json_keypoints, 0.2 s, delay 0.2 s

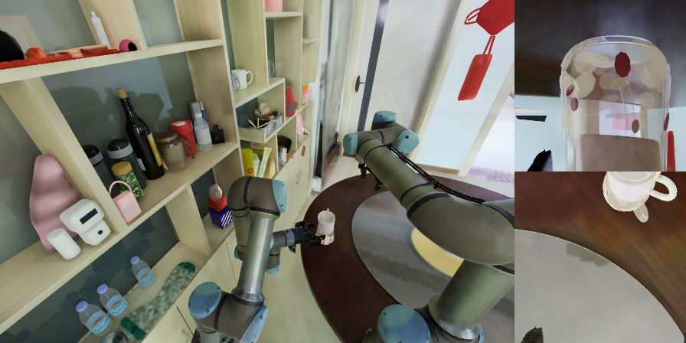R 514 -311 353, 0 0 -100, 90 44 0, 88. L 458 -107 92, 54 -81 -24, 83 55 0, 87. Camera -338 -2 977, 82 19 -55, 17 -98 -9
{"right": {"points": [514.4, -310.7, 473.1, 465.9, -334.9, 353.2, 562.4, -287.3, 352.9]}, "left": {"points": [393.6, -9.6, 121.1, 502.4, -77.1, 91.9, 413.3, -136.2, 92.2]}}

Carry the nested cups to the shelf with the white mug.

{"right": {"points": [514.2, -310.6, 473.2, 465.8, -334.7, 353.3, 562.3, -287.1, 353.0]}, "left": {"points": [407.9, -32.6, 113.7, 516.9, -100.1, 84.3, 427.2, -159.5, 84.9]}}
